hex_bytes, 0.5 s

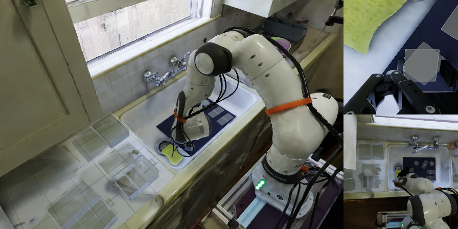R 101 1032 735, 1 100 2, 17 -3 98, 56. Camera 868, 0 73 69, 100 0 0

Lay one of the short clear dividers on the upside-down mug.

8027FF86E8008008005C0
